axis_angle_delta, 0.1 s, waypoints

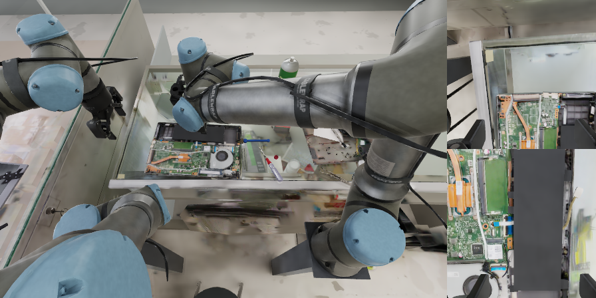R 408 79 238, 5 0 -100, 100 -6 5, 87. L 308 339 340, 5 -1 -100, 100 -6 5, 88. Camera -104 -16 850, 54 3 -84, 3 -100 -2

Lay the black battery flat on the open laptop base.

right position: -1.4 -2.1 3.3; rotation: -0.02 -0.22 -0.98 0.3; gripper: 8.8
left position: -0.1 0.0 0.0; rotation: 0.65 0.69 0.33 0.4; gripper: 8.7
